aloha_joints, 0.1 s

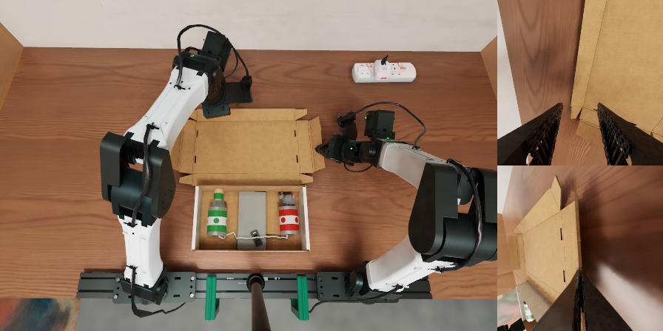R joints -6 108 52 -13 -37 10, 376 -191 37, 36 57 -74, -3 -79 -62, 3. L joints -18 126 110 -58 0 64, 476 105 113, 27 -6 -96, -95 -17 -26, 52. Camera 65 30 790, 32 -1 -95, 0 -100 1
[-0.320, 2.194, 1.914, -1.004, -0.002, 1.109, 0.54, -0.104, 1.879, 0.914, -0.232, -0.654, 0.174, 0.03]

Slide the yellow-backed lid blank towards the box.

[-0.301, 2.283, 1.979, -1.018, 0.016, 1.206, 0.53, -0.113, 1.820, 0.884, -0.203, -0.664, 0.168, 0.00]
